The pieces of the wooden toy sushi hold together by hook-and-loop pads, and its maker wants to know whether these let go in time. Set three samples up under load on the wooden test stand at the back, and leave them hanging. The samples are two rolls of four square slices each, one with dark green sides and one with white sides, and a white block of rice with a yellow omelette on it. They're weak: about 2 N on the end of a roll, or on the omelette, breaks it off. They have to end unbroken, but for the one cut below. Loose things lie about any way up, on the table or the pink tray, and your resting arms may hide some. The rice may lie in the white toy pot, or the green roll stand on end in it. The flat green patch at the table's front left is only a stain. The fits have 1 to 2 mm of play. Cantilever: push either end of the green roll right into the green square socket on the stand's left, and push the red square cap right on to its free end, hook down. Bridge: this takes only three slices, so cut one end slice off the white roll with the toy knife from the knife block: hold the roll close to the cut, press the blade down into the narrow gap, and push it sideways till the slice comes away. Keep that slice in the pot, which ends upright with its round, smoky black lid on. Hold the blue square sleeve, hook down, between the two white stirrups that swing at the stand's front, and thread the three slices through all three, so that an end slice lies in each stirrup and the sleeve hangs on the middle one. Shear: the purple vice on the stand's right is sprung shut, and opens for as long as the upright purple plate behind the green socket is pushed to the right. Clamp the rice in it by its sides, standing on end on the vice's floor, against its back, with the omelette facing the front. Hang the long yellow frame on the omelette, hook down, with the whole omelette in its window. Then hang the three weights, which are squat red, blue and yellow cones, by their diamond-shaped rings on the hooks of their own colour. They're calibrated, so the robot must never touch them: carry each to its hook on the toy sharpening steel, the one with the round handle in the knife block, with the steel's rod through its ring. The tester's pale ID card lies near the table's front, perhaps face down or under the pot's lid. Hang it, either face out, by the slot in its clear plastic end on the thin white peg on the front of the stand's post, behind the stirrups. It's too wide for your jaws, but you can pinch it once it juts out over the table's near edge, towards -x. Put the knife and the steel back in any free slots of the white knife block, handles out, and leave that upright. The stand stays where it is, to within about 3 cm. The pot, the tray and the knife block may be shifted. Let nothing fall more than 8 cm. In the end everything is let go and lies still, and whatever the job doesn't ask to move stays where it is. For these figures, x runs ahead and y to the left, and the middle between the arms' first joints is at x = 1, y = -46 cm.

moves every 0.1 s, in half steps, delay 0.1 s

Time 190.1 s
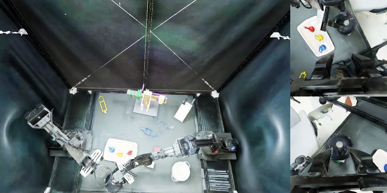C564 R461796244438562452439501579047 L438773266517598488446500416049

R498482497
R499484498
R499484498
R499484498
R499484498
R499484498
R499486498
R499488498
R499494498
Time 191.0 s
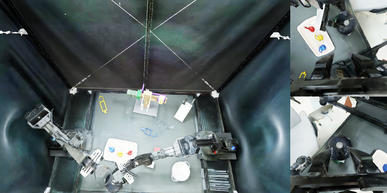C564 R461795244438561452439501579047 L438773266517598488446500416049

R499496498
hold
R498502497
R494508495
R491512492
